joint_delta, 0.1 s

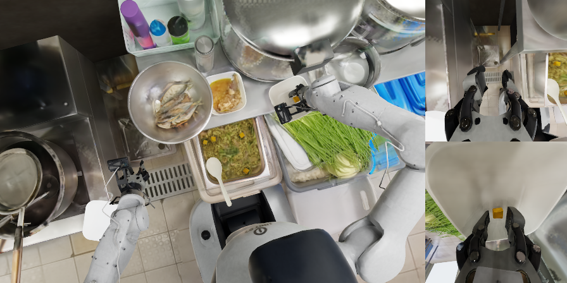R joints -142 53 110 -92 -35 -31 14, 453 -307 25, 14 9 -99, 98 13 15, 35. L joints 86 -13 -61 -122 12 30 -21, 400 328 47, 66 -10 -74, -9 -99 5, 32. Camera 344 61 1222, 5 -2 -100, -31 -95 0

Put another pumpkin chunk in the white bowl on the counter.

R520497498488507491508501 L500500500500500500500501
